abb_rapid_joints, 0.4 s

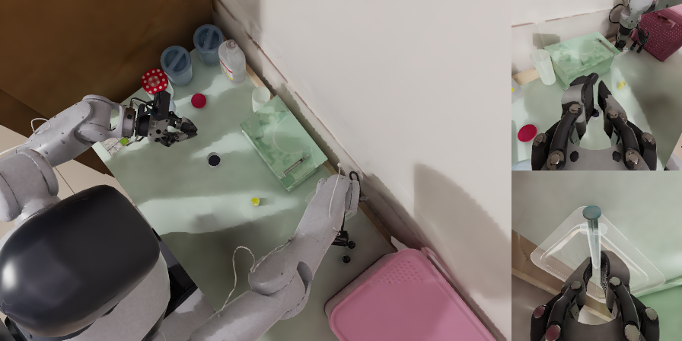R joints -2 -87 -57 -29 -153 18 -52, 547 -200 24, 4 -10 -99, -71 70 -10, 10. L joints 115 -66 -103 -129 45 -34 -28, 349 179 253, 70 -67 -25, -64 -74 19, 0. Camera 291 -147 1471, 10 12 -99, 78 -63 0
T_ROB_R: MoveAbsJ [-1.7,-87.4,-57.4,-29.4,-152.8,18.4,-52.4], vmax, fine, tool0;
T_ROB_R: g_MoveTo 9.7;
T_ROB_L: MoveAbsJ [115.3,-66.1,-102.8,-129.0,45.1,-33.5,-28.0], vmax, fine, tool0;
T_ROB_L: g_MoveTo 0.0;

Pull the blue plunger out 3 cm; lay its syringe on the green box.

T_ROB_R: MoveAbsJ [1.5,-86.3,-57.3,-34.3,-152.4,16.3,-52.6], vmax, fine, tool0;
T_ROB_R: g_MoveTo 0.0;
T_ROB_L: MoveAbsJ [114.9,-65.8,-102.3,-129.2,45.5,-33.3,-28.6], vmax, fine, tool0;
T_ROB_L: g_MoveTo 24.0;
